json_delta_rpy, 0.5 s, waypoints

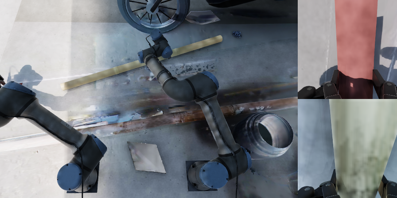R 885 -201 28, 15 -38 -91, 93 36 0, 52. L 569 943 64, 1 0 -100, 97 24 1, 49. Camera -6 1 1254, 39 -3 -92, -1 -100 3

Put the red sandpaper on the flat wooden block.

{"right": {"position": {"x": 0.1, "y": 0.3, "z": 0.8}, "rotation": {"roll": 0.2, "pitch": 0.2, "yaw": -0.4}, "grip": 0.14}, "left": {"position": {"x": -4.1, "y": -7.9, "z": 8.0}, "rotation": {"roll": -0.1, "pitch": 0.1, "yaw": 0.0}, "grip": 0.10}}
